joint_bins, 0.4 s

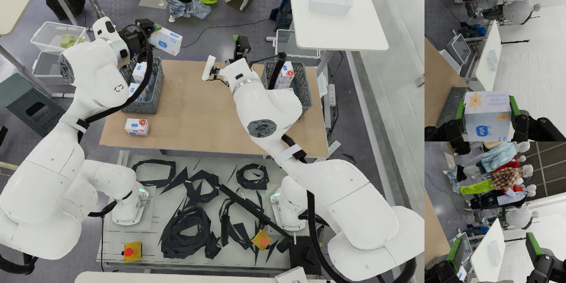R joints 13 -50 27 -141 -45 162 -5, 369 -67 522, 96 21 -18, 23 -23 95, 82. L joints -9 -51 -15 -143 -45 157 -47, 431 194 513, 80 -47 -37, 25 -30 92, 55. Camera -221 -24 1069, 42 2 -91, 4 -100 0

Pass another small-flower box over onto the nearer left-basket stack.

131 121 111 96 154 115 152 255 120 165 183 152 166 45 192 50
